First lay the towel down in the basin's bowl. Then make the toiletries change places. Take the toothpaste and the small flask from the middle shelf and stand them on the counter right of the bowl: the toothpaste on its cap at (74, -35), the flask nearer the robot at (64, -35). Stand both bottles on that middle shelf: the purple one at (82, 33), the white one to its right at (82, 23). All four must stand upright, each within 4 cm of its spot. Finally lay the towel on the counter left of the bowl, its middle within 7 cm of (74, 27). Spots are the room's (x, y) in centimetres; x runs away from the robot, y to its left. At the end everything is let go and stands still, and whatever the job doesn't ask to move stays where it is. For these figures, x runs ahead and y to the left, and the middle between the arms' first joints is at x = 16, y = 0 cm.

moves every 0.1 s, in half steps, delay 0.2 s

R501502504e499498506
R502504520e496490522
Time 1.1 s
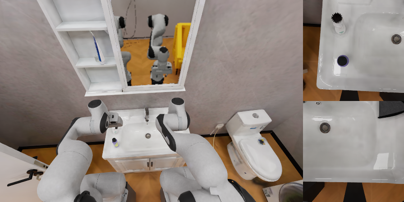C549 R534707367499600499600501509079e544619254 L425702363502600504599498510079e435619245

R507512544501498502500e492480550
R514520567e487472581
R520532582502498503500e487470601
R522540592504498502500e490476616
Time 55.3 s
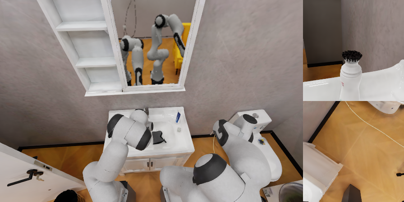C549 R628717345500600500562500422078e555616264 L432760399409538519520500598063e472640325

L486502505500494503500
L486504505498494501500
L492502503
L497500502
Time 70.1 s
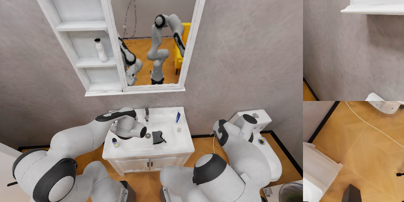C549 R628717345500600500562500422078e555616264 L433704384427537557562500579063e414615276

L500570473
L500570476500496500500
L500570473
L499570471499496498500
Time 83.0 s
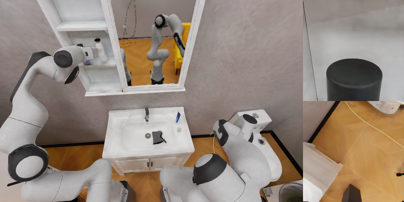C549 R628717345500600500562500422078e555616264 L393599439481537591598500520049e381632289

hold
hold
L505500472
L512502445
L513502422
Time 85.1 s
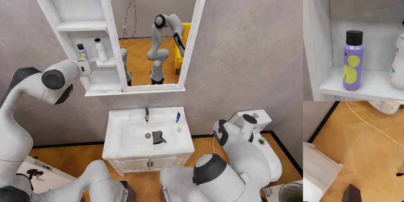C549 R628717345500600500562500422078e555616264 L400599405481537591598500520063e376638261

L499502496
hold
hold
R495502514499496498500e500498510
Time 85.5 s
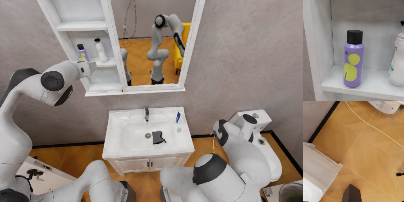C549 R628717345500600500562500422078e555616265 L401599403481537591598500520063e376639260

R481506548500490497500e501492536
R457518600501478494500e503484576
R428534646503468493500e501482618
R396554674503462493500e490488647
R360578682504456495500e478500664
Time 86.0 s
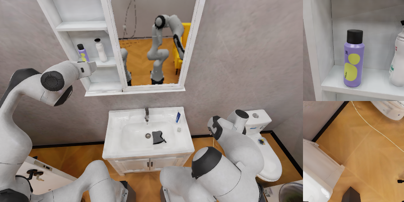C549 R621719358503600501571499430078e554615274 L401599403481537591598500520063e376639260

R322606673502452496500e460516674
R288634650502452499500e443534674
R267654611501452502500e426554664
R262664566500454503500e409568647
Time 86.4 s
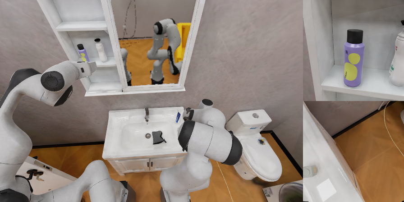C549 R588737394506600503591496458078e548616306 L401599403481537591598500520063e376639260

R268668517498458504500e405580625
R292660478498464504500e407584599
R323642450498472504500e413582575
R361618437497478502500e427574553
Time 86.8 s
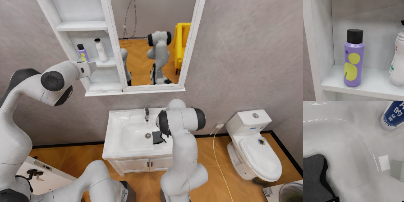C549 R538771403503600502600498490078e531630334 L401599403481537591598500520063e376639260

R403584444497484502500e445556533
R448546466498490501500e470532517
R486514491e492510506
hold
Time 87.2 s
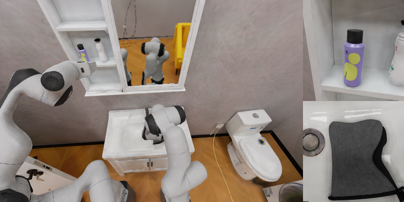C549 R511794391501600500600499506078e517643345 L401599403481537591598500520063e376639260

R504498505
hold
hold
hold
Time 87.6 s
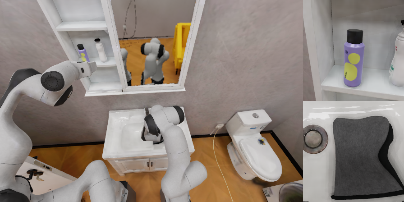C549 R510795390501600500600499507078e515645345 L401599403481537591598500520063e376639260

hold
R499518513502500496500
R500538527504500492500
R498556538505502489500
R497558537503502488500
R499552533505500489500
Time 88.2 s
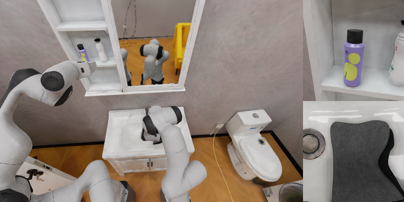C549 R510799394504600501600496506078e512649347 L401599403481537591598500520063e376639260

R500550527503500490500
R502534516
R504530509
R502526503
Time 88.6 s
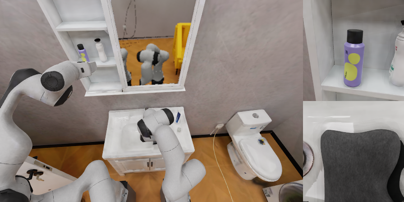C549 R510809399510599503599489506078e505660350 L401599403481537591598500520063e376639260

R504536502
R504530505
R501522504
R500516503
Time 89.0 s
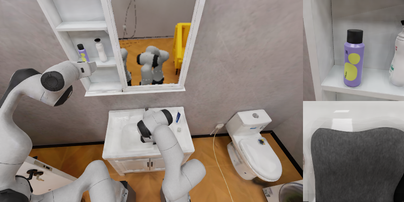C549 R511815400511599503599489506078e504665352 L401599403481537591598500520063e376639260

R501518502
R503520500
R501518502
R501516502
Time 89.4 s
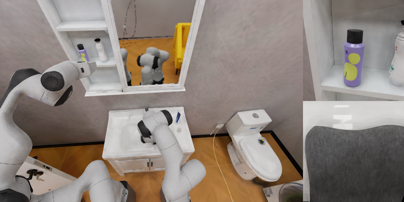C549 R511818400511599503599489506078e504668354 L401599403481537591598500520063e376639260

R500510503
R501506502
R500504500503500500460
R500504500501500502460
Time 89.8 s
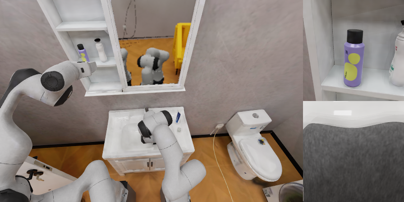C549 R511820401511599503599489506078e504670354 L401599403481537591598500520063e376639260

R499504498500500500460
R502502499500500500460
R500502500500500500460
R502502499500500500460
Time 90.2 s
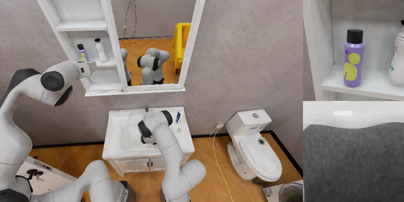C549 R511820401511599504599489506062e504670355 L401599403481537591598500520063e376639260

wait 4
R482472481
R463442463
R443430462
R442446475
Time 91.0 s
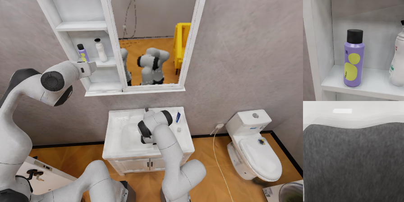C549 R510817399511599504599489506062e503668353 L401599403481537591598500520063e376639260

R445472495
R443478499
R434476501
R432478502
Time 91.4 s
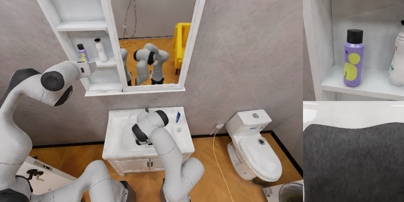C549 R498808395511599504599489506062e496659344 L401599403481537591598500520063e376639260

R436480504
R436480504
R435478502
R434478504
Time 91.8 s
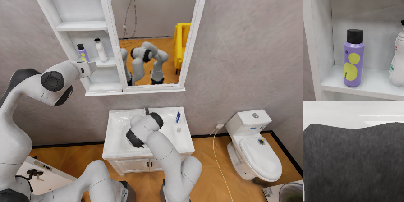C549 R484804395511599504599489506062e489657337 L401599403481537591598500520063e376639260

R435478505
R436478507
R437478508502500499490
R435478510
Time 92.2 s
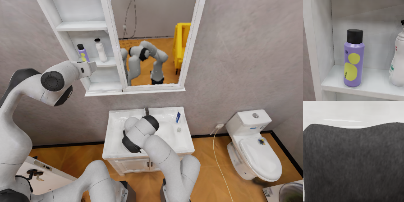C549 R470800396510599504599489506062e485657331 L401599403481537591598500520063e376639260

R436478514501498502490
R437480518
R440480523502498503490
R439480524
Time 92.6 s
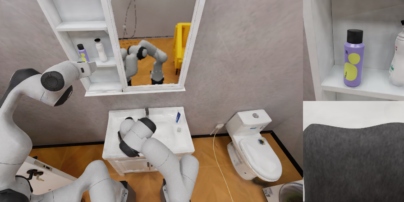C549 R457795398509599505599490507061e481657327 L401599403481537591598500520063e376639260

R437480526502498503490
R439480529502498503490
R443478534504498505490
R443480534504498505490
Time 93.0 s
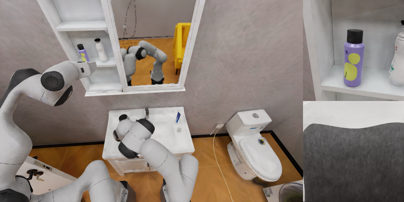C549 R444790403507600506599493509061e480659326 L401599403481537591598500520063e376639260

R441480535504498505490
R444480535504496505490
R444480535504496505490
R443478537502498506490
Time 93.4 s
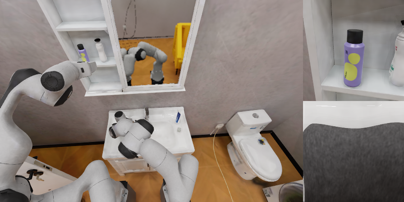C549 R433786409503600509599496511061e479662327 L401599403481537591598500520063e376639260

R443480537502498506490
R443480537502496506490
R443492537504498505490
R440504536502498506490
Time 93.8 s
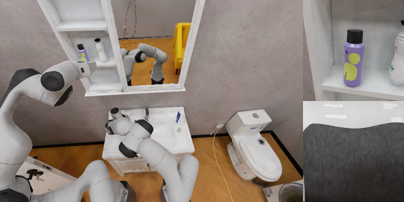C549 R422781417498599512599500514061e478667330 L401599403481537591598500520063e376639260

R455528530
R472542523
R486538515
R487526507
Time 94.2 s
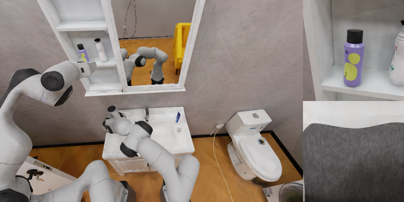C549 R412784423495599513599503515061e477677333 L401599403481537591598500520063e376639260

R492508503500500500517
R496500501500500500517
R497498500500500500517
hold
